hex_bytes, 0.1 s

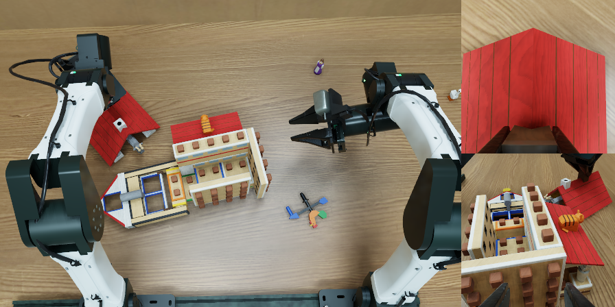R 132 707 304, -95 31 -4, -4 1 100, 34. L -306 807 425, -33 88 35, 74 1 68, 24. Camera 906, 0 94 34, 100 0 0

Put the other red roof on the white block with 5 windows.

8027F37FA807800811A2E82E85277D7E07DD851FFF
